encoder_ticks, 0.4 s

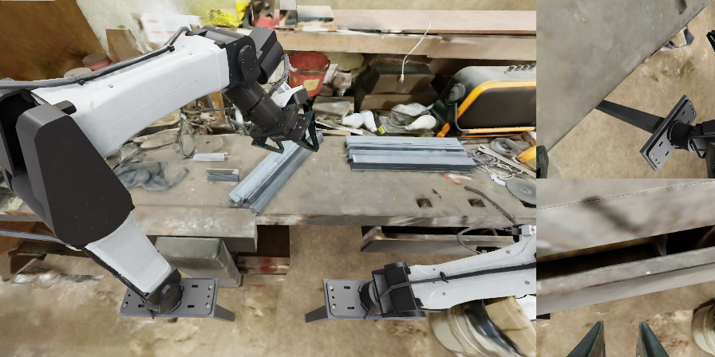R joints -91 109 51 -22 -42 -74, 109 -557 2, 67 -15 -73, -22 -98 0, 22. L joints -32 98 93 -64 34 -9, 271 -53 218, -6 -63 -78, -48 -66 57, 98. Camera -62 3 561, 58 1 -81, 1 -100 0
1017,3286,2632,1802,1565,1210,22,1680,3163,3103,1315,2434,1948,98

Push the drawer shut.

1016,3286,2630,1799,1589,1210,22,1680,3163,3103,1315,2434,1948,98
